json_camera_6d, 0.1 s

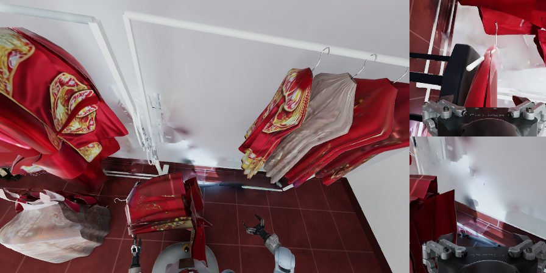R 309 576 1087, -44 -31 84, 88 -34 34, 104. L -505 752 1160, -17 -73 66, 0 -67 -74, 104. Camera 1922, 11 -55 -83
{"right": {"position": [0.309, 0.576, 1.087], "rotation": [-0.184, -0.889, -0.420, 0.878, -0.341, 0.337], "gripper": 0.104}, "left": {"position": [-0.505, 0.752, 1.160], "rotation": [-0.986, 0.123, -0.112, 0.000, -0.673, -0.740], "gripper": 0.104}}

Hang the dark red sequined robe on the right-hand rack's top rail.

{"right": {"position": [0.309, 0.576, 1.087], "rotation": [-0.184, -0.889, -0.420, 0.878, -0.341, 0.337], "gripper": 0.104}, "left": {"position": [-0.508, 0.736, 1.175], "rotation": [-0.986, 0.123, -0.112, 0.002, -0.668, -0.744], "gripper": 0.104}}
